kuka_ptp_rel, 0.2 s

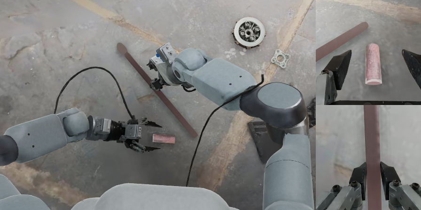R joints -8 81 -79 45 88 -34 -9, 467 45 15, 1 36 -93, 66 -70 -27, 20. L joints 30 -50 65 -66 -30 -29 27, 280 15 61, -1 -87 -49, -100 1 0, 70. Camera 104 8 1442, 20 1 -98, 6 -100 0

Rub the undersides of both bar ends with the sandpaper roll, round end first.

R: GRIP(0.0)
L: PTP_REL {A1 -0.08, A2 -0.04, A3 0.05, A4 -0.02, A5 -0.08, A6 0.04, A7 0.05}
L: GRIP(70.4)
